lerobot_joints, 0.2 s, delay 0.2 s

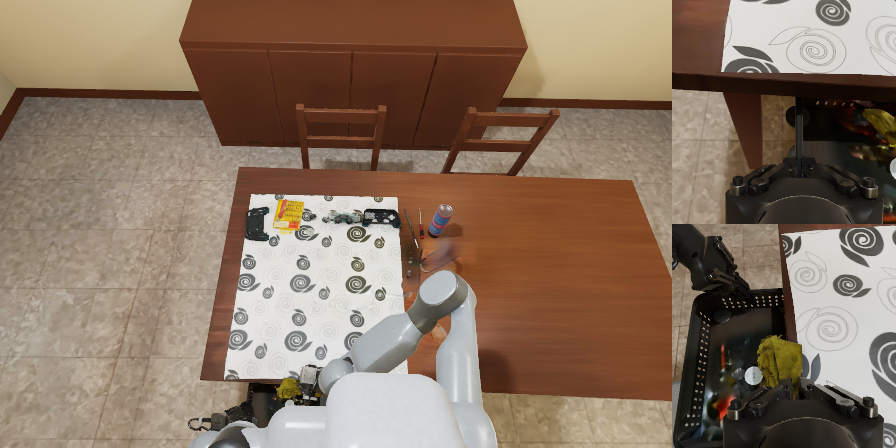R joints 18 82 -98 119 97 -25 37, 177 151 22, 3 44 -90, 100 -7 1, 9. L joints 129 -64 -45 -117 -30 23 5, 120 318 -70, 50 -13 -86, -2 -99 13, 6. Camera 60 28 1347, 47 1 -89, 2 -100 0
{"right_j1.pos": 18.4, "right_j2.pos": 82.0, "right_j3.pos": -97.9, "right_j4.pos": 119.2, "right_j5.pos": 97.2, "right_j6.pos": -25.4, "right_j7.pos": 37.2, "right_grip.pos": 10, "left_j1.pos": 128.7, "left_j2.pos": -63.6, "left_j3.pos": -44.8, "left_j4.pos": -116.8, "left_j5.pos": -30.4, "left_j6.pos": 22.8, "left_j7.pos": 5.2, "left_grip.pos": 7}

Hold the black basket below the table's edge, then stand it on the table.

{"right_j1.pos": 17.8, "right_j2.pos": 81.7, "right_j3.pos": -97.5, "right_j4.pos": 119.3, "right_j5.pos": 97.0, "right_j6.pos": -26.0, "right_j7.pos": 37.3, "right_grip.pos": 0, "left_j1.pos": 128.7, "left_j2.pos": -63.6, "left_j3.pos": -44.8, "left_j4.pos": -116.8, "left_j5.pos": -30.4, "left_j6.pos": 22.8, "left_j7.pos": 5.2, "left_grip.pos": 0}
